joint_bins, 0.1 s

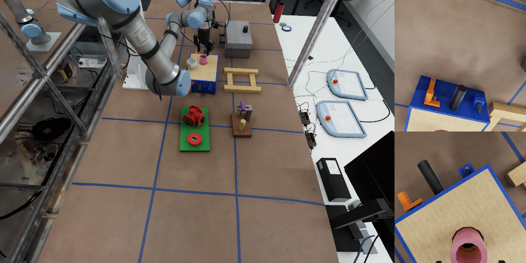R joints 27 -34 93 -108 109 15, 393 42 183, 0 1 -100, 84 -55 0, 66. L joints -43 -92 -117 -137 -121 -184, 395 266 222, 16 -53 -83, 96 28 1, 80. Camera 421 -1147 986, -3 58 -82, 100 6 1

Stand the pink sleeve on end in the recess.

128 128 128 128 128 128 192 128 128 128 128 128 128 231
